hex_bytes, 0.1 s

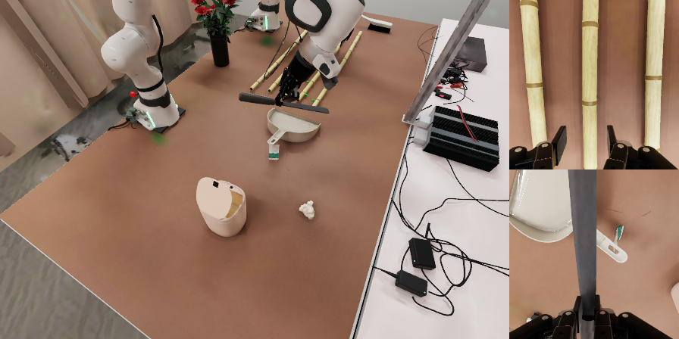R 68 528 690, -44 90 5, 9 10 -99, 17. L 444 705 1418, -1 100 0, -87 -1 48, 48. Camera 770, -2 79 61, 100 3 0

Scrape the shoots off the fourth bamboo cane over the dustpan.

800800800800800800FEC7FD7FB852800800800748
